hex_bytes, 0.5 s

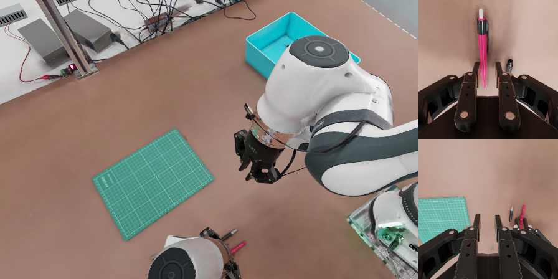R 90 586 227, -15 98 -9, 54 0 -84, 23. L 49 743 71, 29 94 19, -55 0 84, 23. Camera 764, 0 88 47, 100 0 0

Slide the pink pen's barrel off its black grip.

8037FE803800800800BDC80C82D620800800800BC0
